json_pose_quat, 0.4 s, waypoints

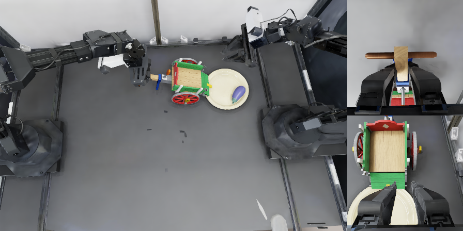R 255 -229 161, 5 79 -61, 100 -5 1, 22. L 224 43 96, -1 -19 -98, 100 -6 0, 15. Camera -162 -30 810, 31 -1 -95, -6 -100 -1
{"right": {"position": [0.255, -0.229, 0.161], "rotation": [0.299, -0.650, -0.620, -0.322], "gripper": 0.022}, "left": {"position": [0.224, 0.043, 0.096], "rotation": [0.065, 0.724, 0.683, -0.070], "gripper": 0.015}}

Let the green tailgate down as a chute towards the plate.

{"right": {"rotation": [0.300, -0.650, -0.620, -0.321], "gripper": 0.024}, "left": {"position": [0.223, 0.051, 0.077], "rotation": [0.116, 0.717, 0.676, -0.126], "gripper": 0.000}}
